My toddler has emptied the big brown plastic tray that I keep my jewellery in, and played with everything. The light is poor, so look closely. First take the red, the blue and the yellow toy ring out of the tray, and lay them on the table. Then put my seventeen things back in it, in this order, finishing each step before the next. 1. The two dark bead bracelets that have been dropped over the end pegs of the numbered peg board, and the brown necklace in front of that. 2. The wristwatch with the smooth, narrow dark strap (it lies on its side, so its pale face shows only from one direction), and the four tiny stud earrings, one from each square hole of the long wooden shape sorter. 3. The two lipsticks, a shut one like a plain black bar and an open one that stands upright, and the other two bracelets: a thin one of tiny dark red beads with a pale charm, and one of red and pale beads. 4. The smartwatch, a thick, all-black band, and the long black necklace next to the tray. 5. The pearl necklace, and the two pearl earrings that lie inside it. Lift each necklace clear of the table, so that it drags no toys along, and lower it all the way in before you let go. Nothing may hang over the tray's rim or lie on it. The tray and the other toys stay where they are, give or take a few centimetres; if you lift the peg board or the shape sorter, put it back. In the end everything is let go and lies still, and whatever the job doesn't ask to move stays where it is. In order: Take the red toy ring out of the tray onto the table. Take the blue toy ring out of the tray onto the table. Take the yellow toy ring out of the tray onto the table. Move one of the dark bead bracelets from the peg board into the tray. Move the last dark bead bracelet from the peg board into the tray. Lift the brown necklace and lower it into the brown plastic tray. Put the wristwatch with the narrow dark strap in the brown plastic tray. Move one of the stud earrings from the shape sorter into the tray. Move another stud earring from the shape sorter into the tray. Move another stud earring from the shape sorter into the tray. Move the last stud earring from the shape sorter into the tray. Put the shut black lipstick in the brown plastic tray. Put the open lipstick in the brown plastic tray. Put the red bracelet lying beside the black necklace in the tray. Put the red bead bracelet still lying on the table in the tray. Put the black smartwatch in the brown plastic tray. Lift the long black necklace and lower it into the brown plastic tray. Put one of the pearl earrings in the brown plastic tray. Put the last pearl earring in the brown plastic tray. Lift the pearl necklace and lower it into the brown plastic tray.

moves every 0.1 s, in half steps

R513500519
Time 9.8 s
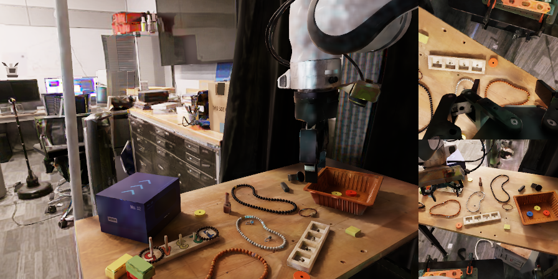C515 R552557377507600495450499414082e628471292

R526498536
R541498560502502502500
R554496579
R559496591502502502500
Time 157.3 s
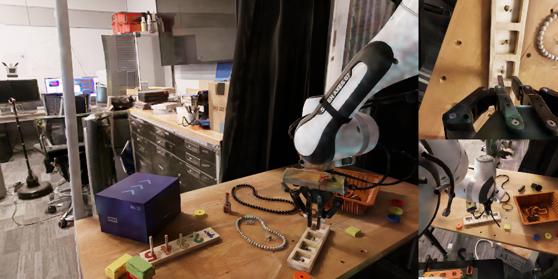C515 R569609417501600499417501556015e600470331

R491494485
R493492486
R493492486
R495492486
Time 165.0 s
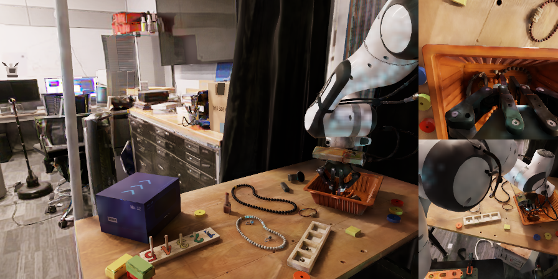C515 R604610462501600499419501559007e594485359

R498506508
R496504508
R496498506
R496498506
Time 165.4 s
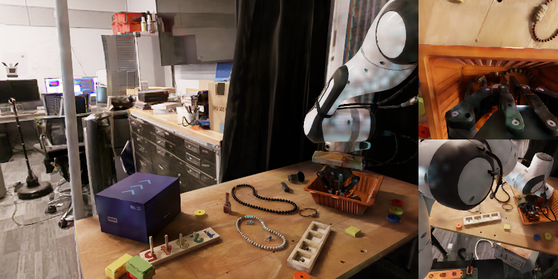C515 R604613462501600499419501559007e593486361

R496498506
R498500506
R498498506
R498492506
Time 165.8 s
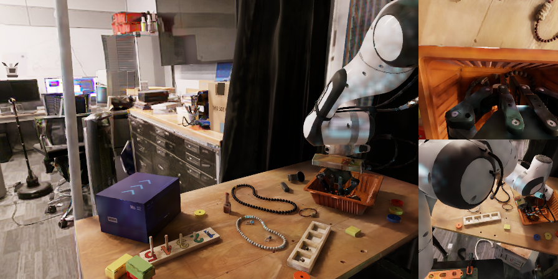C515 R604615463500600499419501559007e593487362

R498488506
R496486504502498500514
R496484504502498500508
R496484504502498500508
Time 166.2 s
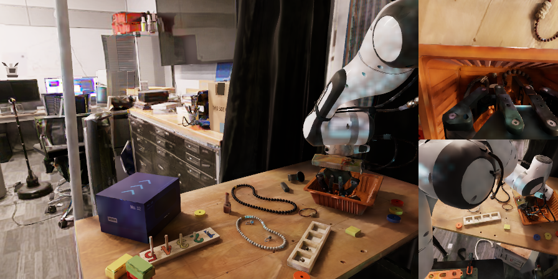C515 R604615463500600499419501558015e593488362

R498486502
R498488498
R498490494
R498492494
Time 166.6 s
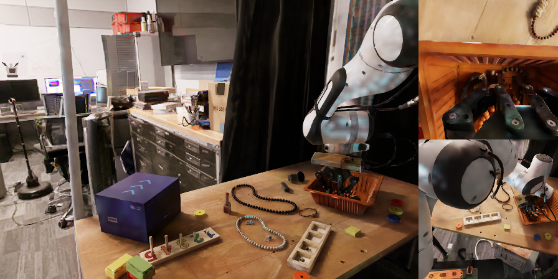C515 R604614464500600500419500558015e593487362

R500496492
R500498492
R501500490
R501502490
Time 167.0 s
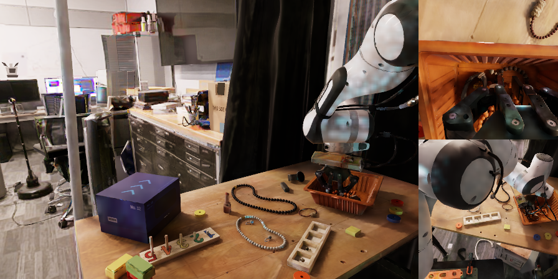C515 R603613464500600500419500558015e593487362

R501502490
R500500494
R500498496
hold
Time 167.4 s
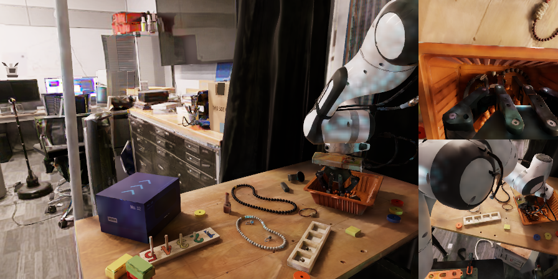C515 R604614463500600500418500558015e593487362

hold
hold
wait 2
R500476500
R500450500
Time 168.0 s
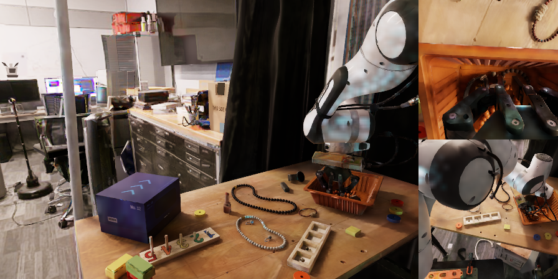C515 R603612463500600500418501557015e594486360

R494420494
R489398487
R479408477500490502500
R472426464500476502500
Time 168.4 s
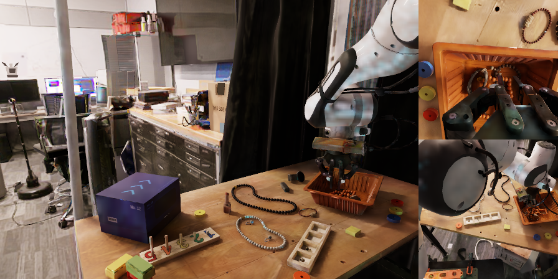C515 R602599461500600499416501554015e595481354

R465456450500462500500
R459478440500452500500
R452492431500446500500
R448498429502444502500
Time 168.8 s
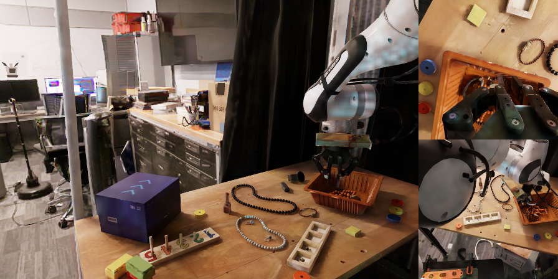C515 R596595453501600498406502534015e598476347

R446498429504442502500
R448498431506442502500
R448496431506442504500
R448496433506442504500
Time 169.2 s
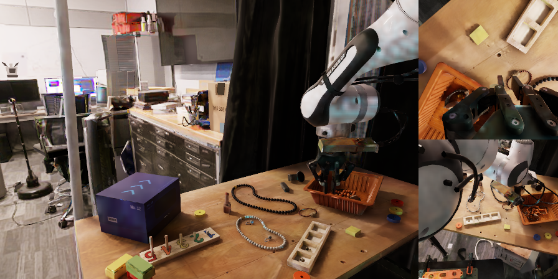C515 R588596441501600497400502505015e600472339

R448494433506442504500
R448494435506444502500
R447494437508444502500
R447496437508444504500
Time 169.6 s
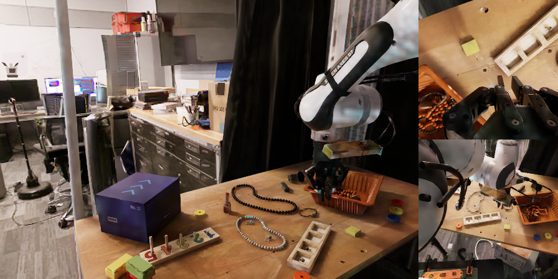C515 R580596430502600497403501476015e603470332

R447496437506442504500
R447494437506442504500
R447494439506442504500
R445494441508444504500
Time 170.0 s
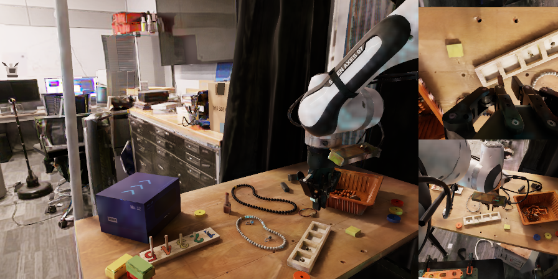C515 R572596419502600497414500449015e606468325

R447498445508444504500
R451500447508444504500
R456512455506446504500
R462520464506448504500
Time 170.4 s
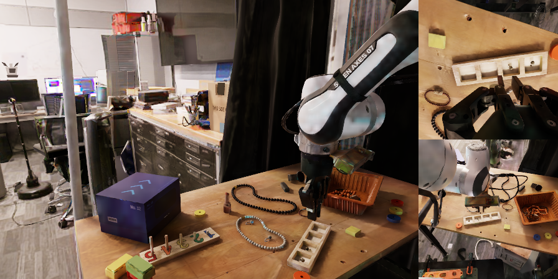C515 R565597409502600497432499426015e608467320

R473518480506464504500
R480524495506480504500
R486526503506490504500
R486528507506496504500
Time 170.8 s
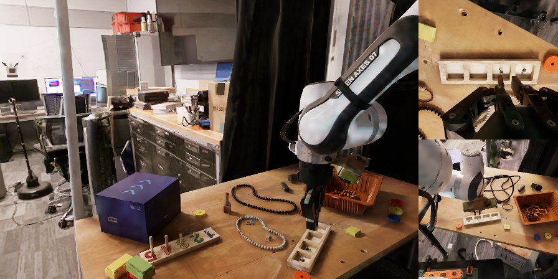C515 R563601404501600498442499419015e608467320

R485530511506498502500
R485530513
R485528515
R485522517
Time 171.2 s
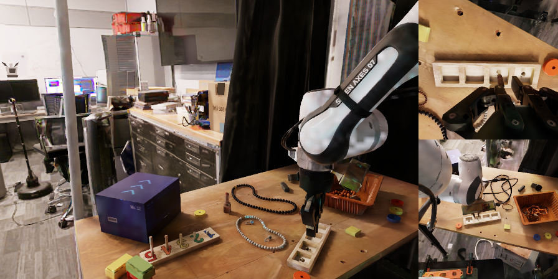C515 R562604403502600498443500418015e607467321

R487520519
R487520521
R487522521504502504500
R487518521504502504500
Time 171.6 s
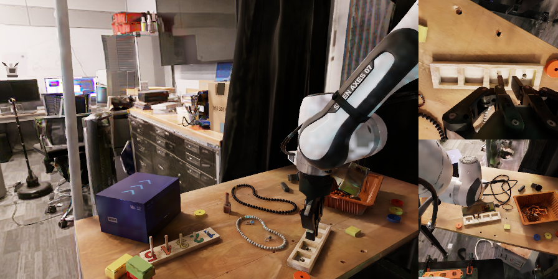C515 R562606403502600499443500418015e605467322

R487514521
R487508521504502504500
R487506521504504504500
R487504521504504504500
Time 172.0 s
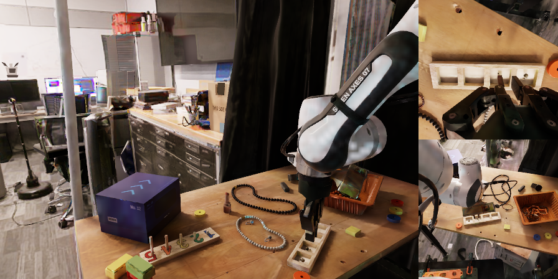C515 R562607403502600499442500418015e605468323

R489504517
R491504514
R493502512
R498500508
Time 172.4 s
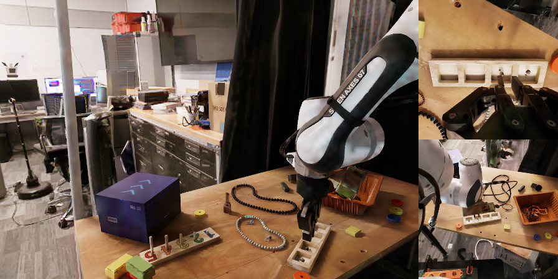C515 R560608405500600500442500419015e603468324

R500498506
hold
hold
hold
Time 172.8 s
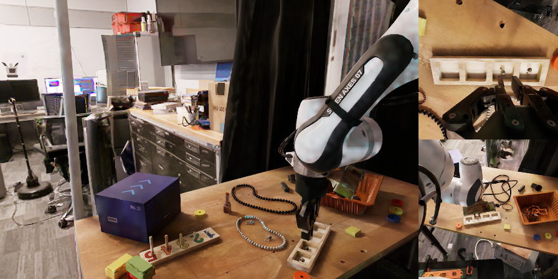C515 R560608405500600500442501419015e603468325

R502498496
R502498496
R502498496
R502498496
R502498496
R502500496
R502498496
R502500496
R502500496
R502498498
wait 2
R504512500
R506524500
R504524500
R504530502
